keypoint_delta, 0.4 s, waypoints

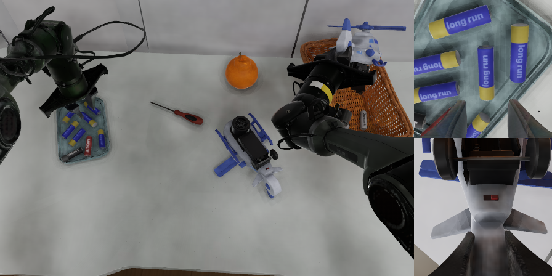R 269 544 491, 56 10 82, -77 43 47, 16. L -283 697 461, 0 100 -2, 67 2 74, 29. Camera 761, 0 88 48, 100 0 0

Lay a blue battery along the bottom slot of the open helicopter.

R473499480453476531483473509 L500500500497500497503500504
